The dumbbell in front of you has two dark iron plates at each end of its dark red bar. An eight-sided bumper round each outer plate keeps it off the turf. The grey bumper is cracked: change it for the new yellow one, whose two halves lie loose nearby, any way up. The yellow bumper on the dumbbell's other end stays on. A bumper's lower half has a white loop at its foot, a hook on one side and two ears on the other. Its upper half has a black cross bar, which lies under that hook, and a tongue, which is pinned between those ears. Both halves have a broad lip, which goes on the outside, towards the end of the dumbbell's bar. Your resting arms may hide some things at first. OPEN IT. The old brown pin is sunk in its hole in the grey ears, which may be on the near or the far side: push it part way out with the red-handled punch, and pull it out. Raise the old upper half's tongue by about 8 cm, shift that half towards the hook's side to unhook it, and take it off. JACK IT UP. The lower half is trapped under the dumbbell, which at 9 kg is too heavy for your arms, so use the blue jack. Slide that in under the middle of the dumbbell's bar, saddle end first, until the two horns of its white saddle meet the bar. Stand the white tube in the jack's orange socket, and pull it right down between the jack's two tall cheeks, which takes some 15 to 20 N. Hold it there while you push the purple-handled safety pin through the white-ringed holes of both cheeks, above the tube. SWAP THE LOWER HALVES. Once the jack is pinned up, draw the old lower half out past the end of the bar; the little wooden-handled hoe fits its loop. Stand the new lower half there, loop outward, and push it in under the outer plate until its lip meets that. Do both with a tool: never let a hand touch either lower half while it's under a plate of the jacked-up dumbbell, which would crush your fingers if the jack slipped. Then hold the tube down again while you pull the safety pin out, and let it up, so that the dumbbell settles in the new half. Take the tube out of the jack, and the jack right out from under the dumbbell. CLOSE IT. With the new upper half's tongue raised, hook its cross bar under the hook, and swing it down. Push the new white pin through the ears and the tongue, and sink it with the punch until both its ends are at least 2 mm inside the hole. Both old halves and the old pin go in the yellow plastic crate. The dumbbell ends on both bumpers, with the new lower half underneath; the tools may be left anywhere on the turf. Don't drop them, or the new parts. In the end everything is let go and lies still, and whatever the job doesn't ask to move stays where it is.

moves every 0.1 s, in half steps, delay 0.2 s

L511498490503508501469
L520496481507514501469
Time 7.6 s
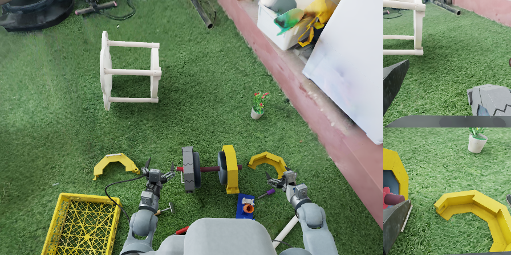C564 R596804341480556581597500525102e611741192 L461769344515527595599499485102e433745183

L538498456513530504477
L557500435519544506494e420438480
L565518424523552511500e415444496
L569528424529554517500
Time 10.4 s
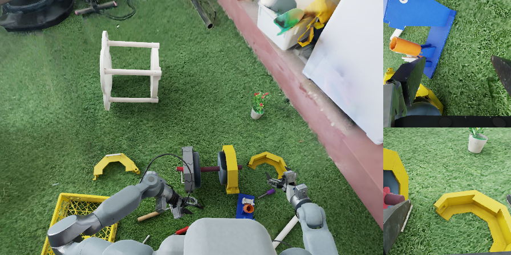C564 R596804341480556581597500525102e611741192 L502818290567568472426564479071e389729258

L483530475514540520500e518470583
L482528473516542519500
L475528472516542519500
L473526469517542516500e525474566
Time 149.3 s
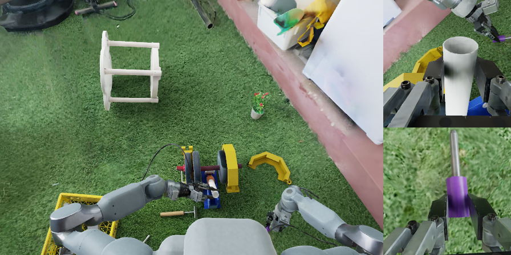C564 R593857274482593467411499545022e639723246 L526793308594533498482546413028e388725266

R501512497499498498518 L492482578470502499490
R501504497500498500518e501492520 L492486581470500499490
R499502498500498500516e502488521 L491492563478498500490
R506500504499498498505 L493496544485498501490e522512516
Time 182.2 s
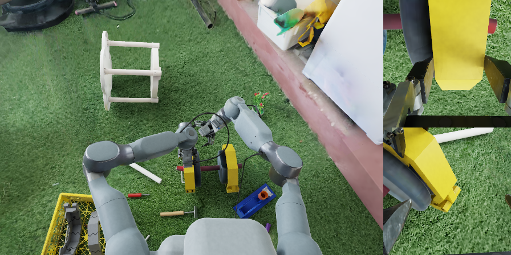C564 R497800378439578483440470574100e577716313 L490810355502600502400502493051e418694314

hold
hold
L503498501498500501520
L502498499498500501520
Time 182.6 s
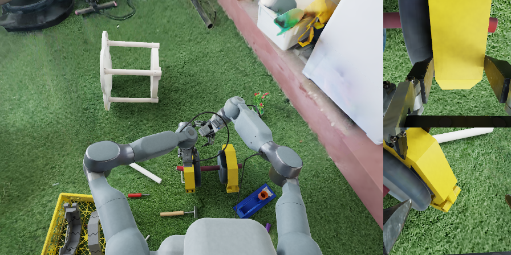C564 R497800378439578483440470574100e577716313 L490810355502600502400502493051e419694314

L500498500500500500518
L494502501500498500505
L493486499
L493472499
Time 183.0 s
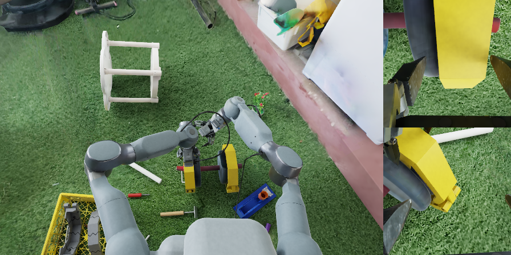C564 R497800378439578483440470574100e577716313 L491810355502600502400502493069e419694314

L490454485499502503500
L488446468496504502500
L478454435495506503500
L466466407494508505500
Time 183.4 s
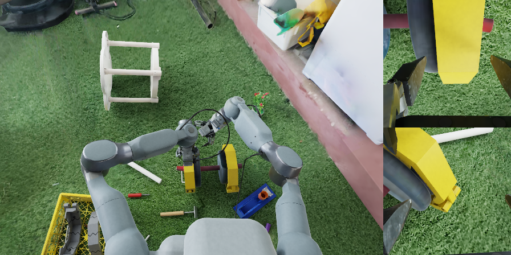C564 R497800378439578483440470574100e577716313 L490804354502600501400502493069e417691313

L457494380495510507500
L451514372496512509500
L445536369496514509500
L443548374497514508500
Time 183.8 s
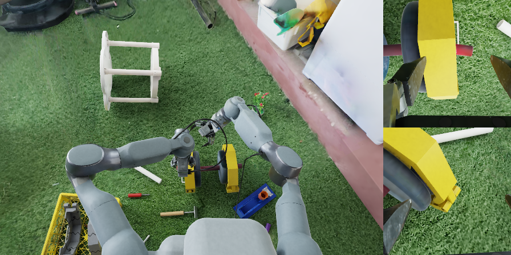C564 R497800378439578483440470574100e577716313 L483799336498600499400498498069e408687308

L439560376496512509500
L441564380493514508500
L439568385490516507500
L437570389488516508500
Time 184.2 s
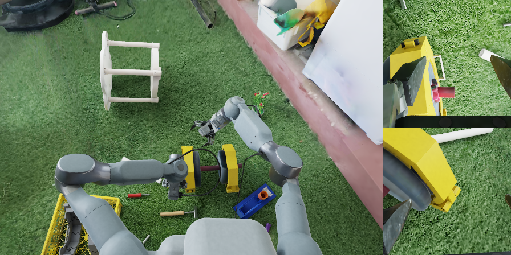C564 R497800378439578483440470574100e577716313 L472808314492600499401492507069e400691301

L431572391487518509500e476540465
L429572390484520508500e477540464
L427570391477524507500
L422568396474526506500
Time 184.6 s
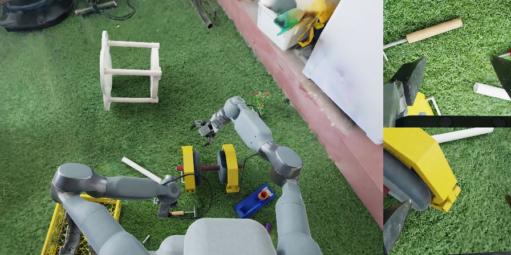C564 R497800378439578483440470574100e577716313 L460823294487599495403488521069e396697296

L414564407471530508500
L411560404464534509500
L424546424467532506500
L432536436469528505500
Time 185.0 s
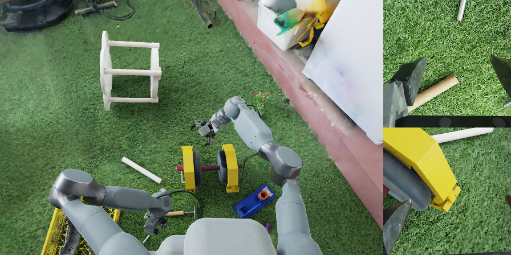C564 R497800378439578483440470574100e577716313 L446836274481596479411492544069e395702293

L452522459478520505500
L467514474487512505500e533494535
L483506488494506501500e527488531
L484500499
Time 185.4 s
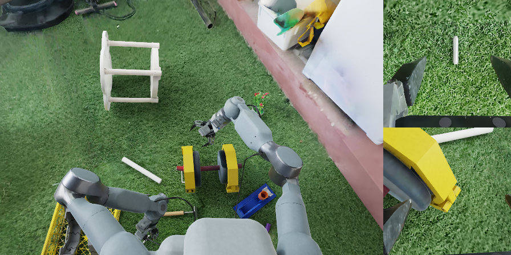C564 R497800378439578483440470574100e577716313 L436842263474590465420500560069e397705295

L489500501
L493500499
L493500499
L493500499
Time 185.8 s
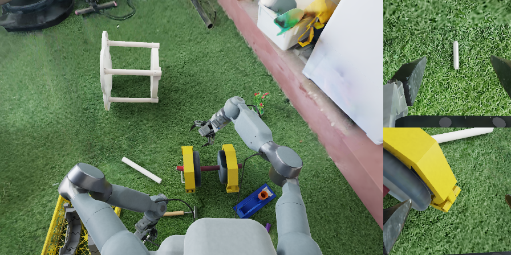C564 R497800378439578483440470574100e577716313 L435842262473589464421501562069e400703299

L495500498
L495500498
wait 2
L498510501501500502460
L502522504501500502460
L507548505500498500469e548522532
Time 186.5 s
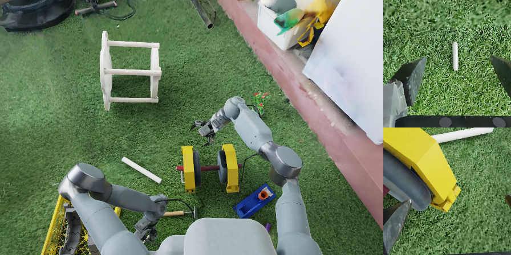C564 R497800378439578483440470574100e577716313 L434843262473589464421501562064e401704299

L512568510500498500488e562534538
L500568513
L500564509
L503546505
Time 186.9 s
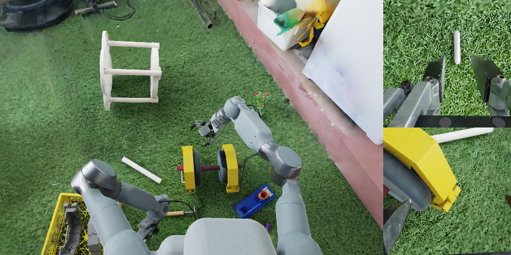C564 R497800378439578483440470574100e577716313 L436853264473589464421501561028e409709304

L503528505e537510519
L504512503e530498519
L496504504
L496500502
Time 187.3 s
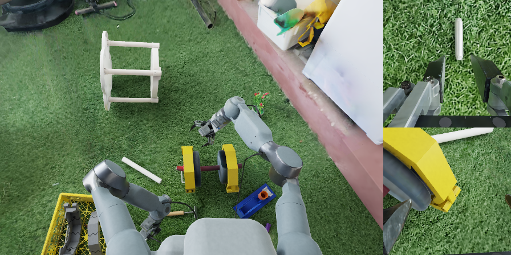C564 R497800378439578483440470574100e577716313 L437860264473589464420501561028e415714305

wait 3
L497504495
L495508491
L495508491
L495508489e522500511
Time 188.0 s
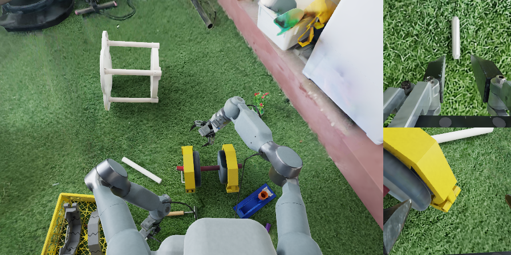C564 R497800378439578483440470574100e577716313 L437861265473589464421500561028e417714306

L493510490e525500514
L491508496
L494508501
L500508500
